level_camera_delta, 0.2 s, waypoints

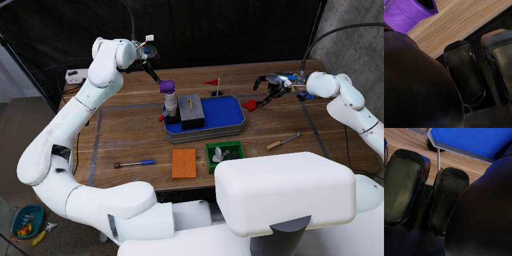R 266 772 709, -62 79 -5, 7 0 -100, 73, tips 27 -116 247, 29 -205 248, 32 -137 143, 51 -142 133, 63 -144 118. L -134 672 730, 12 99 1, -17 1 99, 77, tips -51 123 237, -53 213 236, -17 148 143, 1 155 132, 19 160 122. Camera 1039, 0 81 59, 100 0 0

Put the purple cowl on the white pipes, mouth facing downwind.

R499499500500499502502t500500500i500501500l500500500 L488493496501500500503t500500500i500500500
